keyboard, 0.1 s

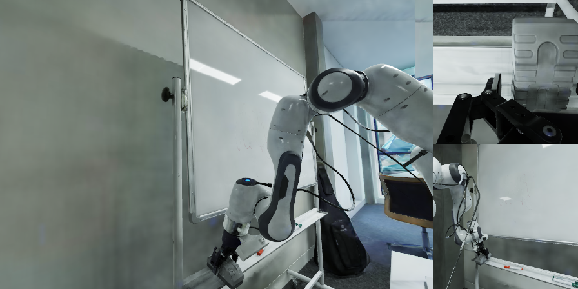R 17 392 691, -24 94 26, -74 0 -67, 88. Camera 439, 0 -8 100, 100 3 0

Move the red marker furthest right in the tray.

> d8 r6 w5 k1 e3 j1 x1
